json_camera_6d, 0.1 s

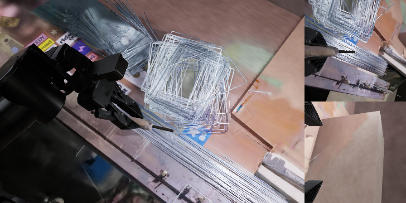R 528 266 610, 37 -64 68, 92 34 -19, 103. L -42 48 842, 61 53 59, -24 83 -50, 22. Camera 882, 1 -49 -87
{"right": {"position": [0.528, 0.266, 0.610], "rotation": [0.112, -0.693, -0.712, 0.922, 0.340, -0.186], "gripper": 0.103}, "left": {"position": [-0.042, 0.048, 0.842], "rotation": [0.751, -0.161, -0.640, -0.244, 0.833, -0.496], "gripper": 0.022}}

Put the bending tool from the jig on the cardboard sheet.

{"right": {"position": [0.528, 0.266, 0.610], "rotation": [0.112, -0.693, -0.712, 0.922, 0.340, -0.186], "gripper": 0.103}, "left": {"position": [0.008, 0.024, 0.809], "rotation": [0.730, -0.098, -0.677, -0.320, 0.826, -0.464], "gripper": 0.000}}
